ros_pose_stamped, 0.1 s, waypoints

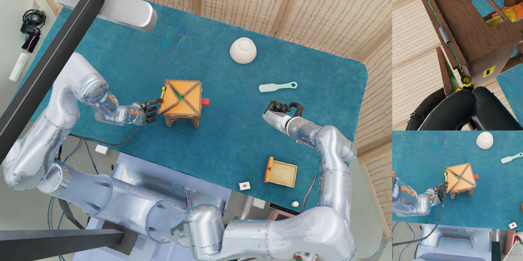R 447 -347 350, 82 -42 -38, -16 48 -86, 0, tips -15 94 103, -39 100 139, -39 76 93, -50 75 74, -64 75 60. L 383 72 170, 90 -40 -15, 4 43 -90, 13, tips 9 97 114, 33 107 145, 30 72 85, 43 78 70, 57 75 56. Camera 7 -193 1224, 28 10 -95, 34 -94 0
right_pose: {position: {x: 0.4471, y: -0.3468, z: 0.3498}, orientation: {x: -0.299, y: 0.776, z: -0.413, w: 0.372}}
right_gripper: {position: 0.0000}
right_thumb: {thumb_x: -0.0151, thumb_y: 0.0937, thumb_z: 0.1027}
right_index: {index_x: -0.0391, index_y: 0.0999, index_z: 0.1392}
right_middle: {middle_x: -0.0391, middle_y: 0.0758, middle_z: 0.0926}
right_ring: {ring_x: -0.0504, ring_y: 0.0753, ring_z: 0.0737}
right_little: {little_x: -0.0641, little_y: 0.0749, little_z: 0.0596}
left_pose: {position: {x: 0.3831, y: 0.0721, z: 0.1705}, orientation: {x: -0.269, y: 0.710, z: -0.459, w: 0.462}}
left_gripper: {position: 0.0131}
left_thumb: {thumb_x: 0.0089, thumb_y: 0.0969, thumb_z: 0.1143}
left_index: {index_x: 0.0333, index_y: 0.1065, index_z: 0.1454}
left_middle: {middle_x: 0.0297, middle_y: 0.0716, middle_z: 0.0852}
left_ring: {ring_x: 0.0426, ring_y: 0.0785, ring_z: 0.0698}
left_little: {little_x: 0.0565, little_y: 0.0749, little_z: 0.0563}

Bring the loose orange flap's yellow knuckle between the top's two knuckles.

right_pose: {position: {x: 0.4470, y: -0.3468, z: 0.3498}, orientation: {x: -0.300, y: 0.775, z: -0.414, w: 0.371}}
right_thumb: {thumb_x: -0.0153, thumb_y: 0.0937, thumb_z: 0.1032}
right_index: {index_x: -0.0390, index_y: 0.0993, index_z: 0.1389}
left_pose: {position: {x: 0.3892, y: 0.0735, z: 0.1727}, orientation: {x: -0.304, y: 0.683, z: -0.459, w: 0.481}}
left_gripper: {position: 0.0000}
left_thumb: {thumb_x: 0.0090, thumb_y: 0.0968, thumb_z: 0.1147}
left_ring: {ring_x: 0.0425, ring_y: 0.0785, ring_z: 0.0697}
